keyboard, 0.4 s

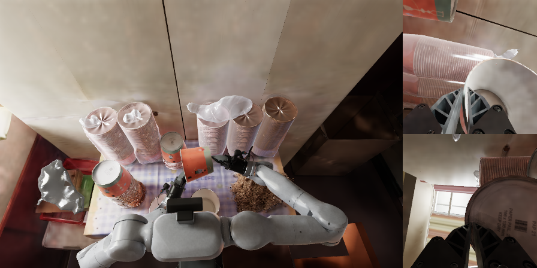R 49 873 419, -95 -19 24, -17 98 9, 1. L -81 1008 407, 44 -20 88, -28 -96 -7, 6. Camera 1283, -1 85 53, 100 1 0

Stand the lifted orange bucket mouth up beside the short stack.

R> z18 L> x5
